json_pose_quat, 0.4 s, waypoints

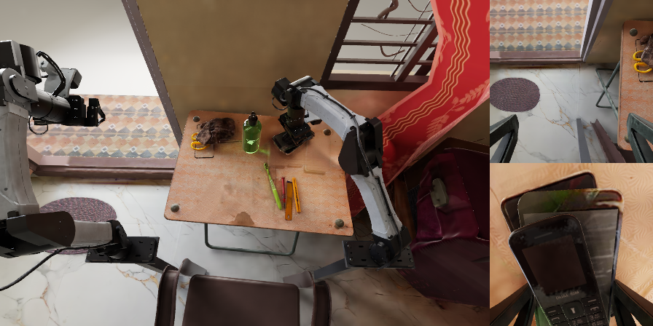R 411 -155 48, 4 -12 -99, -89 -46 2, 70. L 275 450 308, 49 2 -87, 1 -100 -1, 98. Camera -140 31 835, 48 -1 -88, 2 -100 2
{"right": {"position": [0.411, -0.155, 0.048], "rotation": [0.042, 0.854, -0.516, 0.050], "gripper": 0.070}, "left": {"position": [0.275, 0.450, 0.308], "rotation": [0.008, -0.968, -0.003, -0.251], "gripper": 0.098}}

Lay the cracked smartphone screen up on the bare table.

{"right": {"position": [0.394, -0.168, 0.075], "rotation": [0.043, 0.865, -0.497, 0.050], "gripper": 0.058}}
